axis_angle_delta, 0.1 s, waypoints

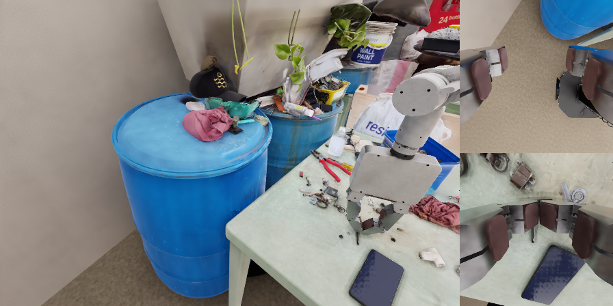R 480 -399 7, 1 -1 -100, -40 -92 0, 13. L 267 511 272, 30 -2 -96, 0 -100 2, 102. Base. Camera 56 -1 578, 83 0 -56, 0 -100 0

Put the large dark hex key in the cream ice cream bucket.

right position: -0.1 0.1 0.0; rotation: -0.28 0.95 0.10 0.6; gripper: 1.2
left position: 0.0 -0.1 0.0; rotation: -0.87 -0.44 -0.22 0.2
base: 0.0 0.0 -0.1
